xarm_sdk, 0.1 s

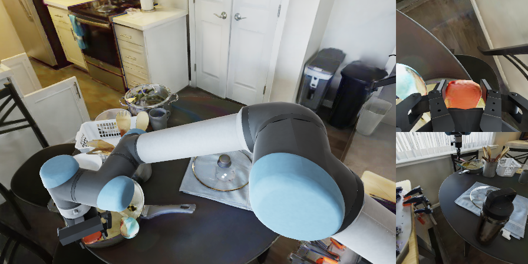R 665 493 136, -1 4 -100, 37 93 3, 50. Camera 203 549 825, 51 -57 -64, -75 -66 -1
arm.set_servo_cartesian([665.4, 493.3, 136.2, 178.2, -1.6, 158.2])
arm.set_gripper_position(499)

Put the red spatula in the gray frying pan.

arm.set_servo_cartesian([665.9, 487.5, 94.6, 179.3, 2.2, 159.9])
arm.set_gripper_position(98)
